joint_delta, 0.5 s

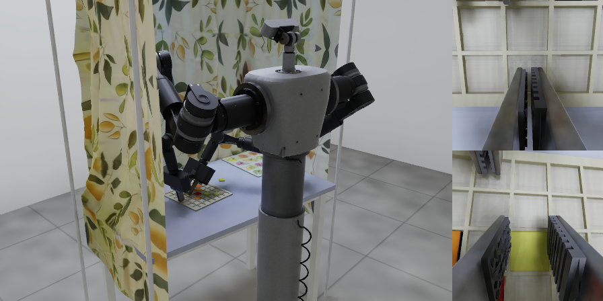R joints 140 -100 -130 -55 52 75 -61, 459 119 24, 3 60 -80, 99 10 11, 24. L joints -28 100 77 -104 146 11 103, 424 181 21, 3 -24 -97, -99 -10 0, 3. Camera -1028 1153 875, 72 -61 -34, -65 -76 0

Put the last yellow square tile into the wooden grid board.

R500500499500500500500515 L500500500500500500500498
